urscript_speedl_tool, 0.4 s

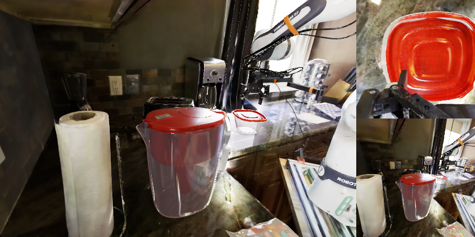R 385 247 855, 0 100 0, -100 0 -7, 88. Camera 399, 1 36 93, 100 -3 0

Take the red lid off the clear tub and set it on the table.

speedl(in_tool([-0.005, -0.002, 0.039, 0.00, 0.00, 0.00]), a=5)
rq_move(0)
